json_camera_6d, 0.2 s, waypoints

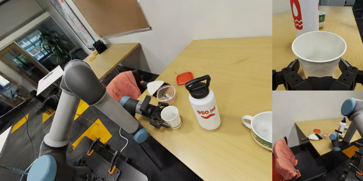R 185 146 680, 89 27 -38, -44 75 -50, 85. Camera 628, -50 -66 -56
{"arm": {"position": [0.185, 0.146, 0.680], "rotation": [-0.151, -0.609, -0.779, -0.440, 0.747, -0.499], "gripper": 0.085}}

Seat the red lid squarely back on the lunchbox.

{"arm": {"position": [0.185, 0.147, 0.681], "rotation": [-0.152, -0.608, -0.779, -0.442, 0.747, -0.497], "gripper": 0.085}}
